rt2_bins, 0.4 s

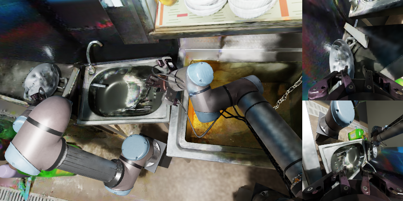R 261 317 206, -7 70 -71, -7 71 70, 50. L 38 952 42, 53 52 -67, -44 -51 -74, 55. Camera 0 1 1023, 23 33 -91, 41 -89 -22

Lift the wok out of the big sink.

0 128 128 128 128 128 128 108 128 128 127 129 128 128 212
